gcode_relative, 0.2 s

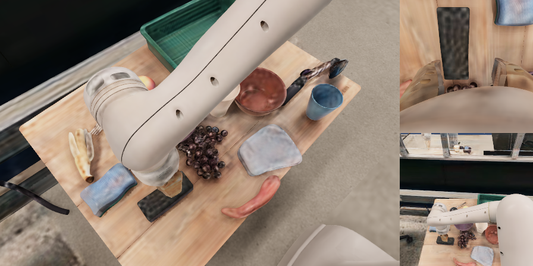R 501 116 73, 1 0 -100, 98 -19 1, 69. Camera 336 192 616, 30 -35 -89, -76 -65 0

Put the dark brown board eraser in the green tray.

G91 G1 X-10.9 Y15.5 Z-22.7 A0.0 B0.0 C0.0 S68.1
